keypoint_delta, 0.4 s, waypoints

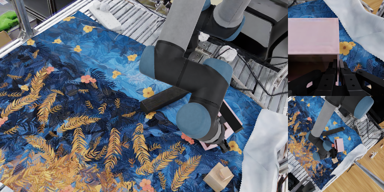R 339 664 363, 59 76 28, 42 1 -91, 3. Camera 776, 11 79 60, 99 -13 0

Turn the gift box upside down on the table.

R480535491517465542545465483
